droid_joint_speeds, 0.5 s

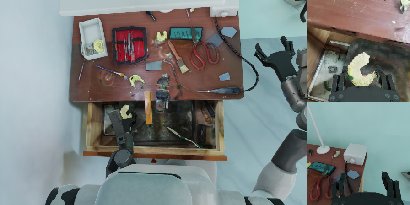R joints -6 18 30 -124 12 47 39, 467 -328 225, 93 26 -25, 27 -96 -1, 72. L joints 47 10 20 -126 -16 20 39, 271 204 -50, 73 20 -65, 25 -97 -1, 57. Camera 170 -70 973, 15 14 -98, 2 -99 -14

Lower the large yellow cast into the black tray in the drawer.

[0.00, 0.00, 0.00, 0.00, 0.00, 0.00, 0.00, 0.00, -0.38, -0.05, -0.04, 0.29, -0.17, 0.22, -0.04, 0.36]
